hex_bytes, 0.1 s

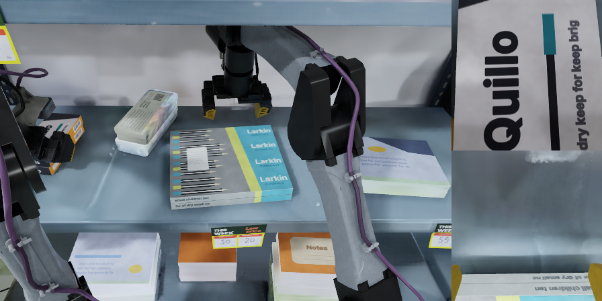R 26 459 674, -3 97 23, 99 0 11, 93. L -376 489 567, 10 84 53, 99 -2 -15, 93. Camera 510, 1 65 76, 100 -1 0

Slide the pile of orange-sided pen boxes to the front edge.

7EE7CF8538067E27FC0008008017FA80080080009E
